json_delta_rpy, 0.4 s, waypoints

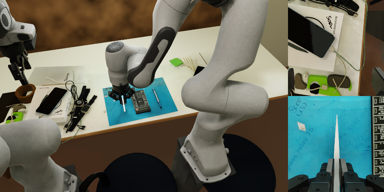R 311 -33 46, 0 -2 -100, -7 -100 2, 6. L 319 312 304, -5 2 -100, -100 1 5, 85. Camera -337 37 849, 62 -17 -76, -26 -96 0

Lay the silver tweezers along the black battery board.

{"right": {"position": {"x": 0.2, "y": 1.2, "z": -15.5}, "rotation": {"roll": 1.0, "pitch": 0.2, "yaw": 4.1}, "grip": 0.00}}
